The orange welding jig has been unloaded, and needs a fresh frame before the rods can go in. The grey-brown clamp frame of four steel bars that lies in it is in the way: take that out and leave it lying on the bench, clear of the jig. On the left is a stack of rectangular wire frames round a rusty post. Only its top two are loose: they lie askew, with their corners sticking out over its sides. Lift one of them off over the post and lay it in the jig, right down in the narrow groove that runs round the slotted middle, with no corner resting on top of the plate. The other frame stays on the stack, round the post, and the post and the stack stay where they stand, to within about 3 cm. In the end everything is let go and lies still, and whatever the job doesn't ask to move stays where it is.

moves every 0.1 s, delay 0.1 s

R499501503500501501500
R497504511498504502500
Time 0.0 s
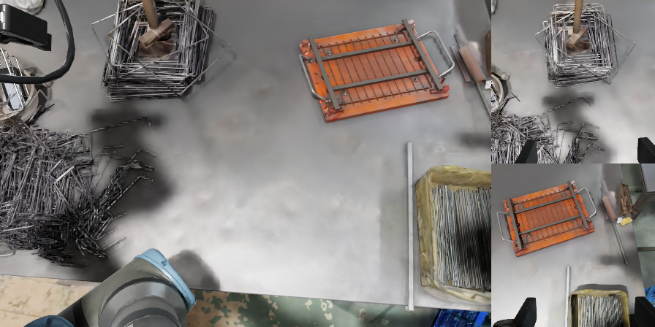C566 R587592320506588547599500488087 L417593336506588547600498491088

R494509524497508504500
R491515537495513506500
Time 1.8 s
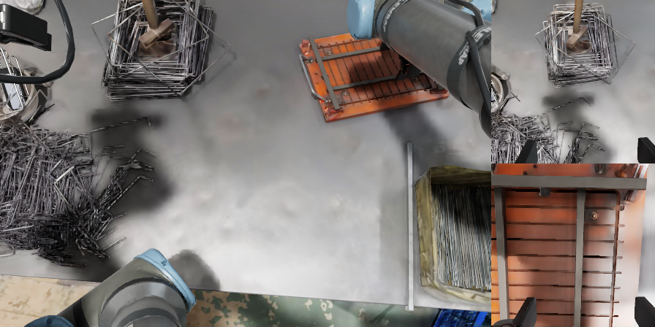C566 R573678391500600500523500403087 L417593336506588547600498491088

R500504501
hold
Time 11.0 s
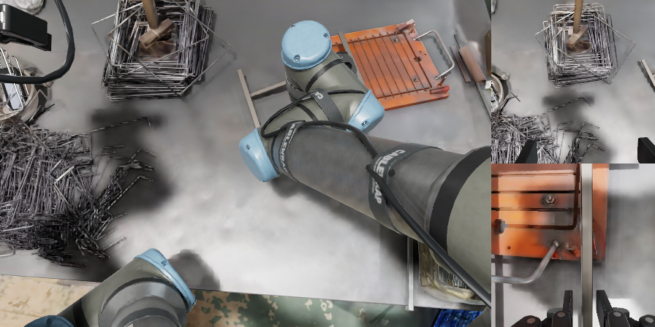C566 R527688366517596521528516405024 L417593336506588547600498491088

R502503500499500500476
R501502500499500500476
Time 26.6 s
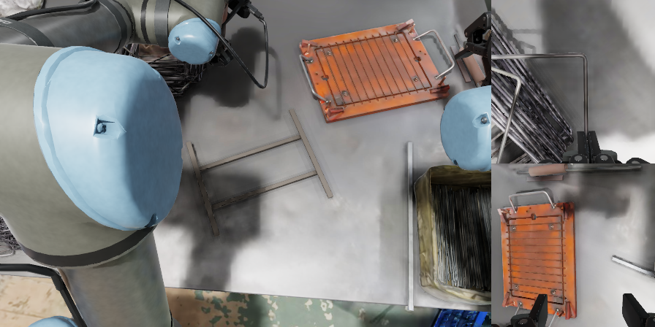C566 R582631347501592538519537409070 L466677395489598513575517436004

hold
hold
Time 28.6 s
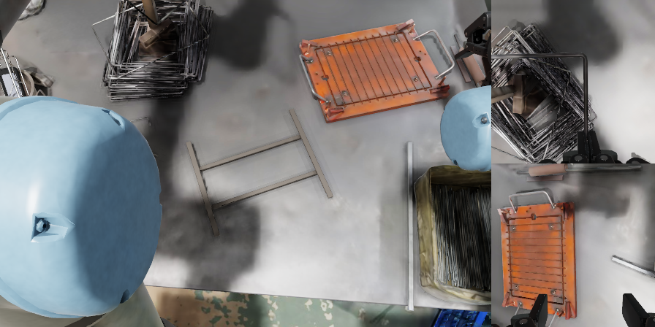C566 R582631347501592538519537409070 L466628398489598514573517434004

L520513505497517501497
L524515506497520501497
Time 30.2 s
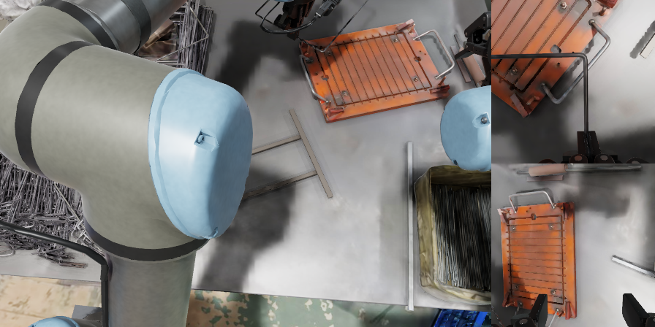C566 R582631347501592538519537409070 L516661400498600504436502423004

L536528492497531500497
L534527491498529500497
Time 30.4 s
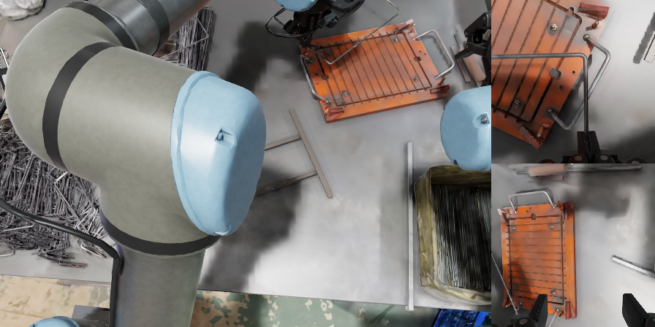C566 R582631347501592538519537409070 L523666398499600502421500438004

L531525491498526500497
L527522492498522500497
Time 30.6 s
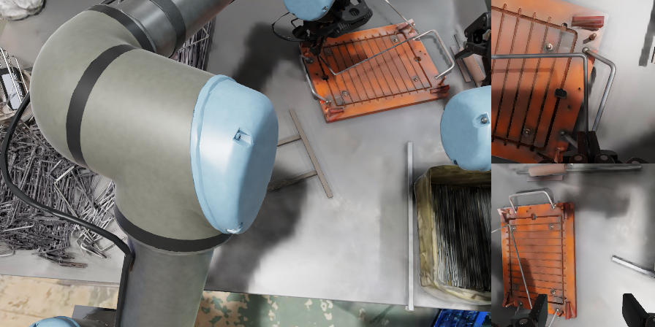C566 R582631347501592538519537409070 L529670397499600501412500453004

L523519493498519500497
L518516494499515499497
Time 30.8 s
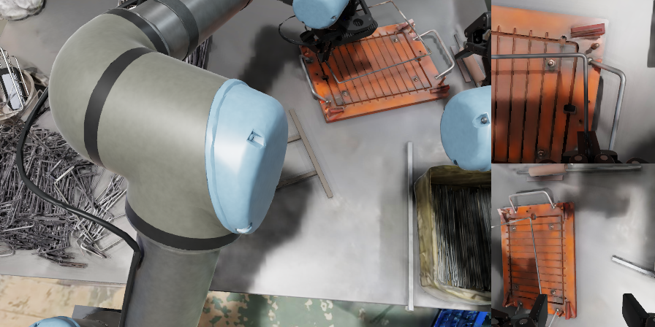C566 R582631347501592538519537409070 L534674395499600500406499466004

L514512495499512499497
L509508497499507500497
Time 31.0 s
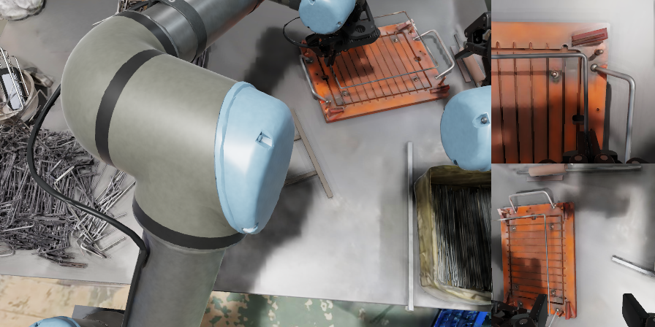C566 R582631347501592538519537409070 L537676394500600500403500475004

L504505498499503501497
L501503499
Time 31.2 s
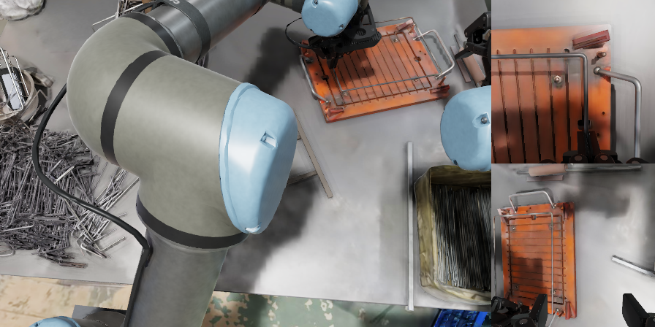C566 R582631347501592538519537409070 L538677394500600499402500479004

L500502499
L501502499
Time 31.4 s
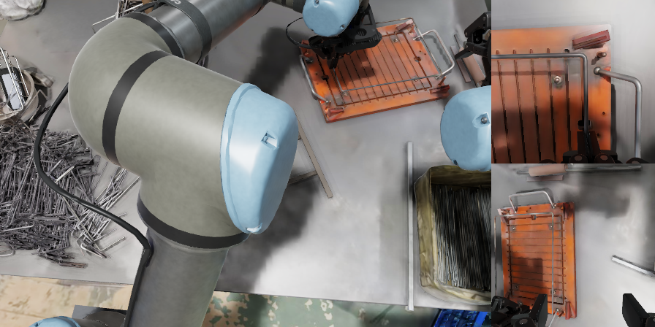C566 R582631347501592538519537409070 L539677394499600499402499479004

L501502499
L500502500
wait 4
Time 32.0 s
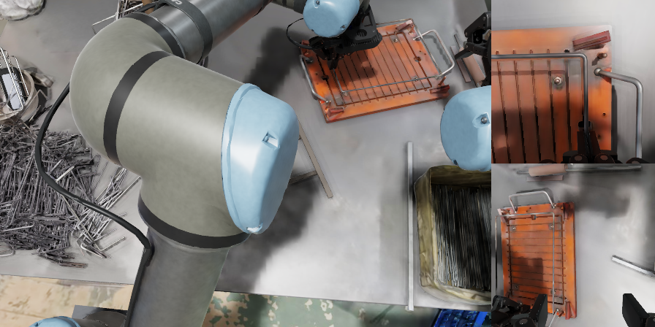C566 R582631347501592538519537409070 L539678394499600499402499479004

hold
L500512500
L498533500500499500497
L497542500
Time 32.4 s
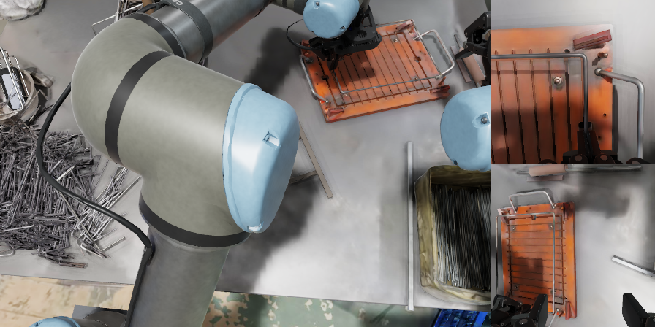C566 R582631347501592538519537409070 L539680394499600499402499479004

L498527500
L499508500
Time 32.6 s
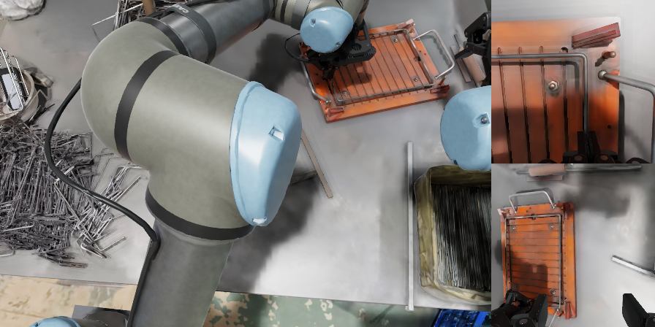C566 R582631347501592538519537409070 L538688394499600499402499479004

hold
hold
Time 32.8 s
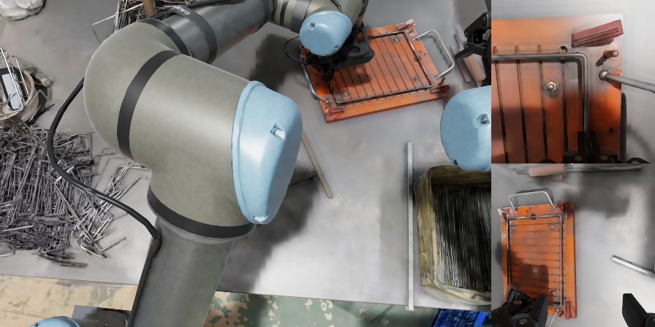C566 R582631347501592538519537409070 L538689394499600499402499479004

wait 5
L500501500
L500502501
L500504501
L500506500
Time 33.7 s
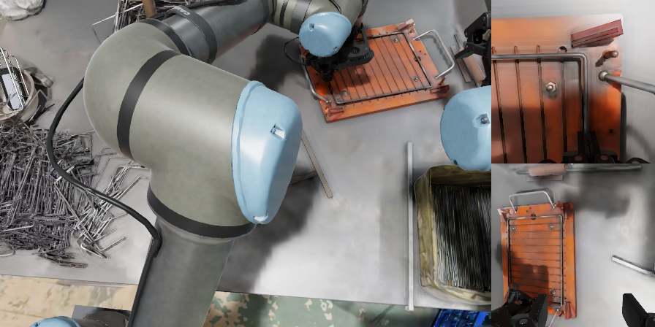C566 R582631347501592538519537409070 L538689394499600499402499478004

L500505500500500500514
L500504499500500500513
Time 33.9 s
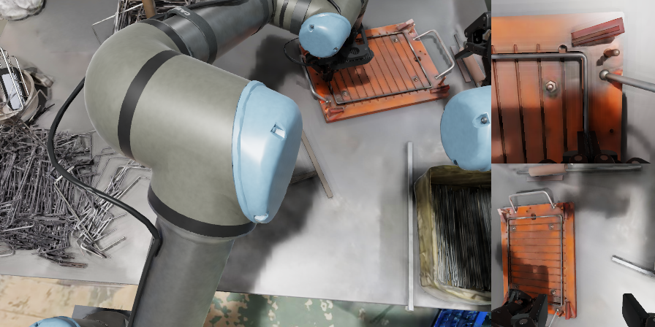C566 R582631347501592538519537409070 L538690394499600499402499478004

L500502500500500500513
hold
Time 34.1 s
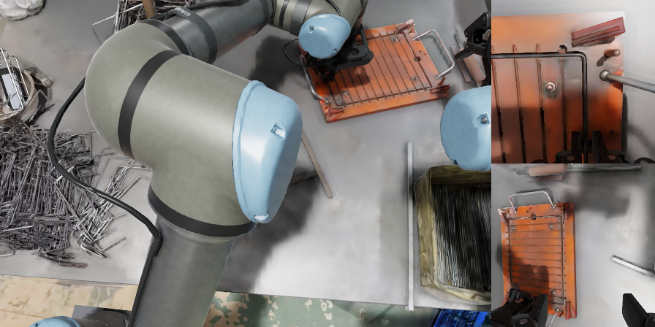C566 R582631347501592538519537409070 L538690394499600499402499478016

hold
hold
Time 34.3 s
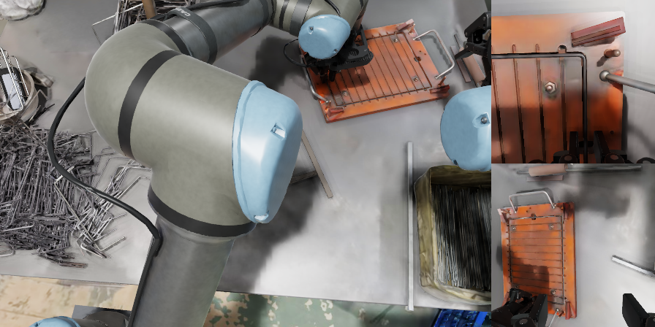C566 R582631347501592538519537409070 L538690394499600499402499478017

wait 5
L500494500500500500540
L500488500500500500540
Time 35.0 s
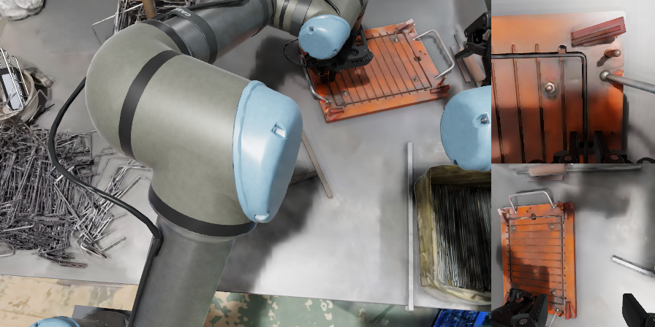C566 R582631347501592538519537409070 L538690394499600499402499478017

L500483500500500500540
L501480501500500500531
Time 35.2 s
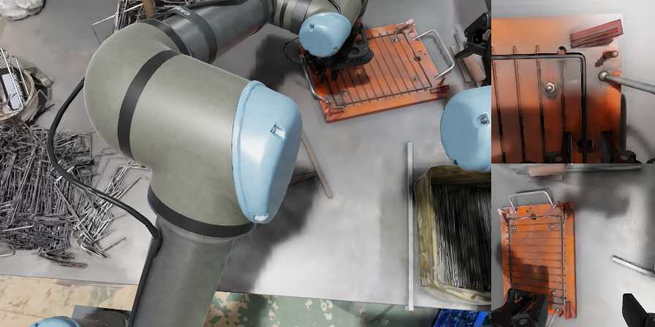C566 R582631347501592538519537409070 L538689394499600499402499478035

L501480501500500500519
L501484501500500500508
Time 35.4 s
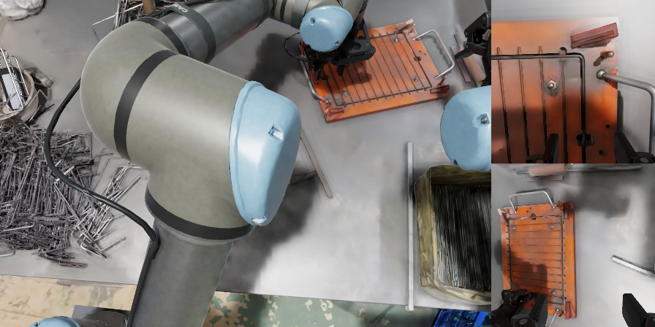C566 R582631347501592538519537409070 L538686394499600499402499478056

L500491500
L500496500
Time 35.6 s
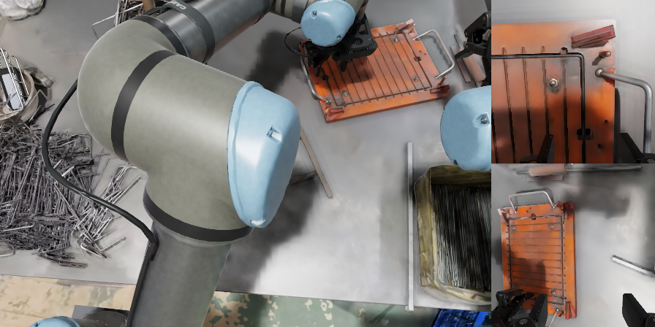C566 R582631347501592538519537409070 L538683394499600498402499478060

L500497500
L500497500
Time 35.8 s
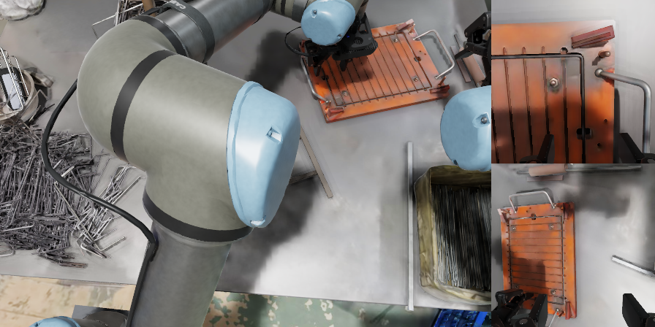C566 R582631347501592538519537409070 L538683394499600498402499478060

L500498500
hold
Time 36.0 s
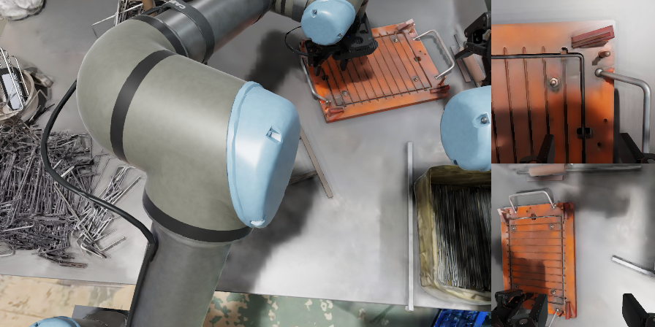C566 R582631347501592538519537409070 L538683394499600498402499478060

hold
hold
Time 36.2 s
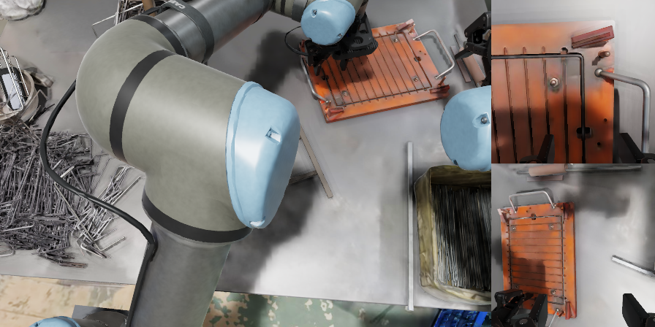C566 R582631347501592538519537409070 L538683394499600499402499478060

L484481504
L446443510
L412410509
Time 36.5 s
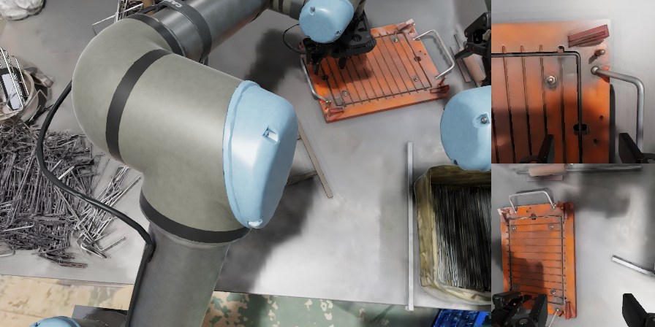C566 R582631347501592538519537409070 L534679395499600499402499478060

L418418504
L457457499
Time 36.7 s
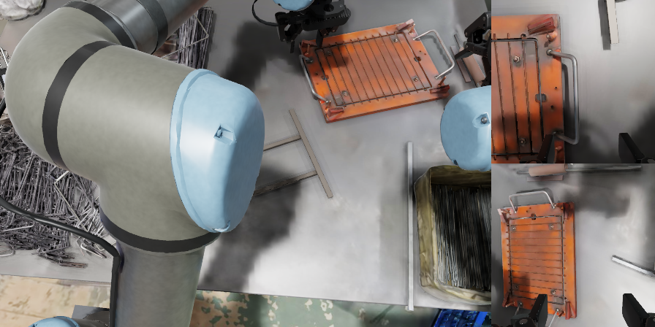C566 R582631347501592538519537409070 L517662397499600499402499478060

L489490499
hold
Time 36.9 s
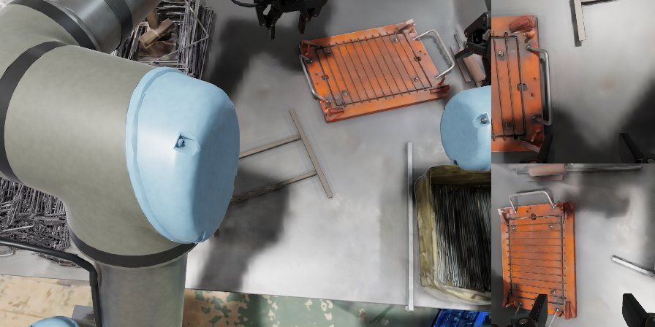C566 R582631347501592538519537409070 L511655397499600499402499478060

hold
hold
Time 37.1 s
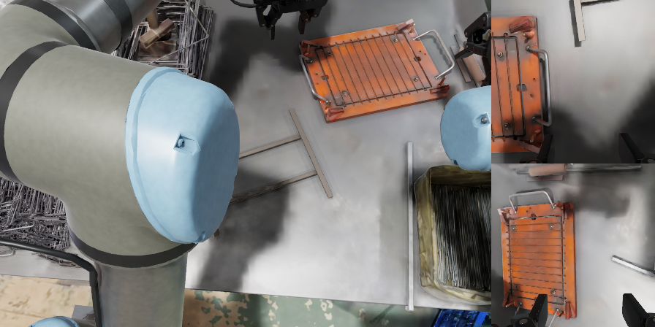C566 R582631347501592538519537409070 L510655397499600499402499478060

hold
hold
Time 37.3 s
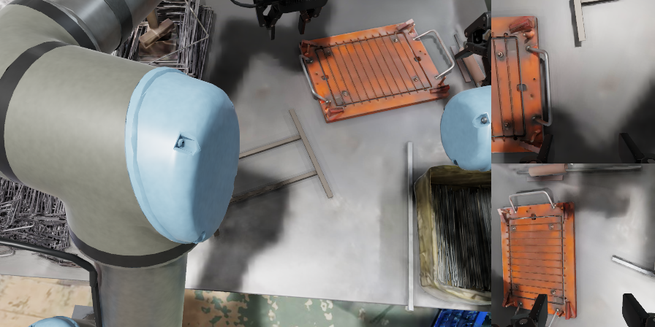C566 R582631347501592538519537409070 L511655396499600499402499478060

hold
hold
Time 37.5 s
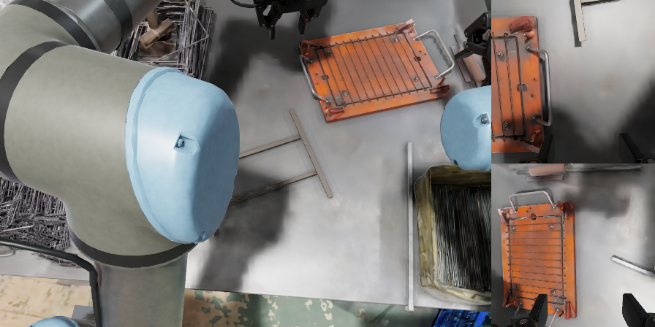C566 R582631347501592538519537409070 L511655396499600499402499478060

hold
hold
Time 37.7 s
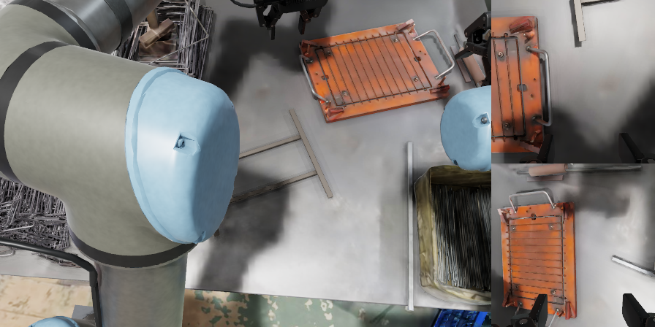C566 R582631347501592538519537409070 L511655396499600499402499478060

hold
hold
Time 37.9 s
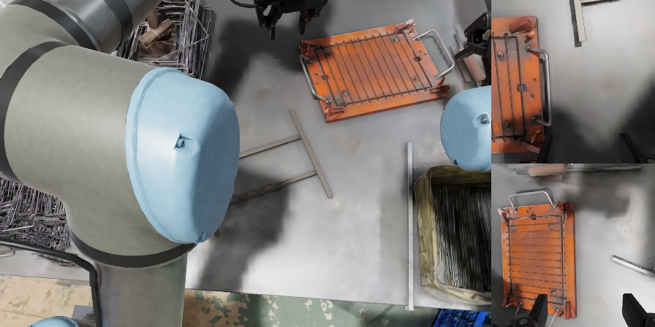C566 R582631347501592538519537409070 L511655396499600499402499478060

hold
hold
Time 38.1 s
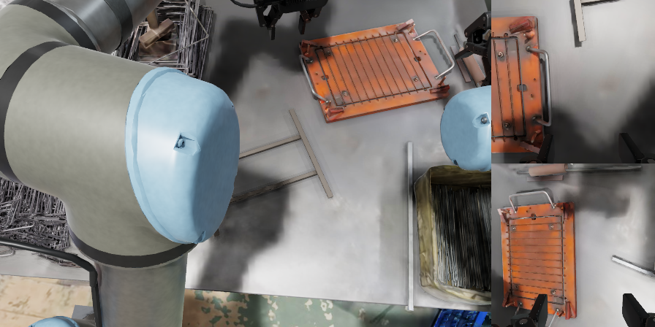C566 R582631347501592538519537409070 L511655396499600499402499478060

done
